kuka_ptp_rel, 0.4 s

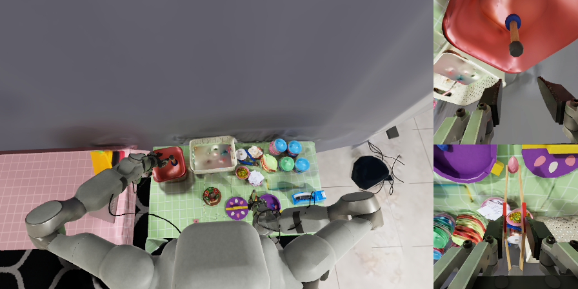R joints -16 35 -85 119 -89 -14 -63, 288 -184 143, 52 2 -85, -4 100 0, 27. L joints -2 -27 72 -93 106 -23 1, 508 260 205, 46 -32 -83, 57 82 0, 41. Camera 69 -4 1486, 36 0 -93, -4 -100 -1

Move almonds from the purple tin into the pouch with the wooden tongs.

R: PTP_REL {A1 -0.14, A2 5.74, A3 1.83, A4 -0.53, A5 -0.27, A6 2.06, A7 -3.42}
R: GRIP(15.8)
L: GRIP(41.7)
